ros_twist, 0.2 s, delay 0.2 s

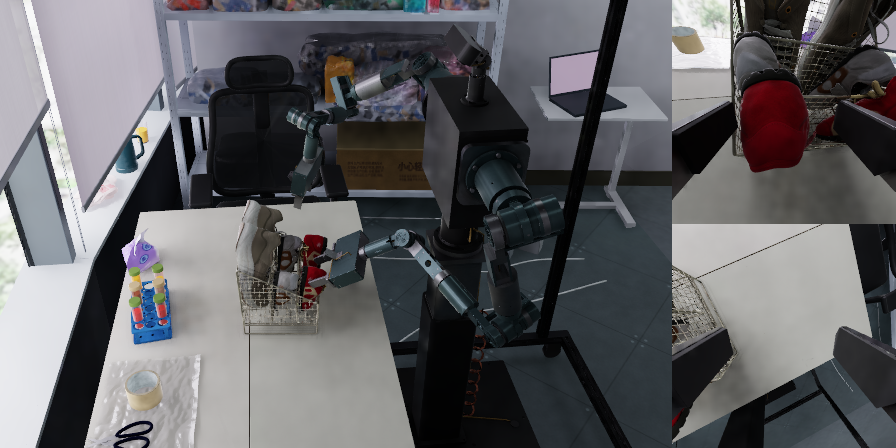R 408 -341 237, 13 -23 -97, -42 -90 15, 80. L 391 -9 192, 78 -29 -56, -24 -96 17, 80. Camera 500 1497 1386, -9 -82 -56, -99 11 0

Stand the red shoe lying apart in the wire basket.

right_twist: {linear: {x: 0.000, y: 0.000, z: 0.000}, angular: {x: 0.00, y: 0.00, z: 0.00}}
right_gripper: {position: 0.080}
left_twist: {linear: {x: 0.135, y: 0.058, z: 0.116}, angular: {x: -0.23, y: 0.13, z: 0.57}}
left_gripper: {position: 0.080}
